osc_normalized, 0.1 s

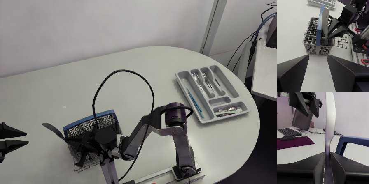R 219 119 173, 56 82 -13, 83 -55 10, 11. L 234 251 248, 14 -71 -69, -98 -20 1, 39. Camera -213 -5 867, 62 -23 -75, -34 -94 0

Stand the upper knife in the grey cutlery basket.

[-0.002, -0.003, -0.021, 0.000, 0.000, 0.000, 1.00, 0.000, 0.000, 0.000, 0.000, 0.000, 0.000, 0.09]
